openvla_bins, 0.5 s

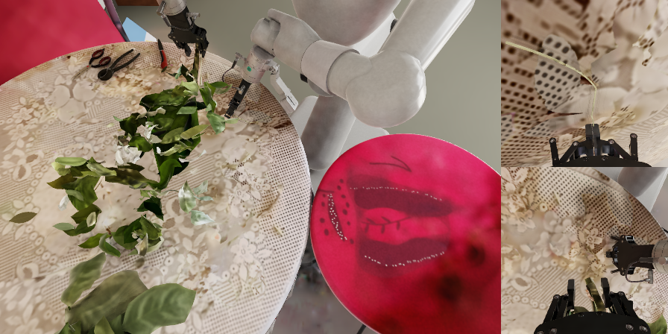R -139 -292 856, 17 39 91, 96 15 -25, 33. L -55 -160 994, -40 56 72, -33 65 -69, 0. Camera 801, -6 -49 -87

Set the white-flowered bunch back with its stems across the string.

128 128 128 128 128 128 0 115 125 131 127 123 128 0
